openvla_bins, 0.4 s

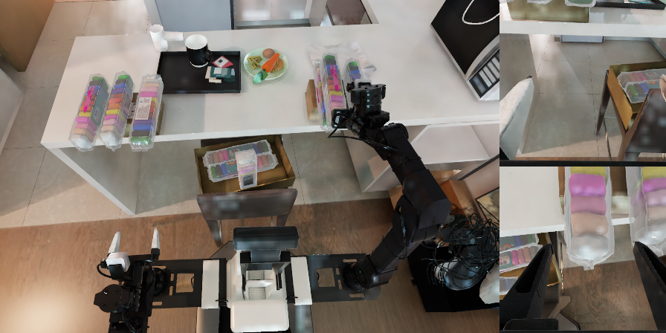R 284 -159 803, 0 -41 91, 100 1 1, 70. L -323 191 767, -8 -88 46, 100 -9 1, 101. Camera 844, 1 -48 -88

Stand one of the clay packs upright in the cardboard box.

126 123 165 108 129 128 176 128 128 128 128 128 128 255
